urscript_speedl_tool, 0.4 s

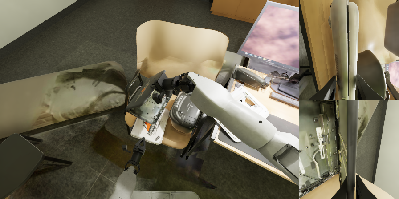R 10 594 466, -69 61 38, -54 -79 30, 10. L -49 924 295, 34 3 94, 9 -100 0, 28. Base. Camera 687, -1 84 54, 100 1 0

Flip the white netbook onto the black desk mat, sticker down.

speedl(in_tool([0.000, 0.000, 0.000, 0.00, 0.00, 0.00]), a=5) # right
rq_move(255) # right
speedl(in_tool([0.005, 0.009, -0.025, -0.08, 0.02, 0.00]), a=5) # left
rq_move(133) # left
set_base([0.000, 0.000, 0.000])
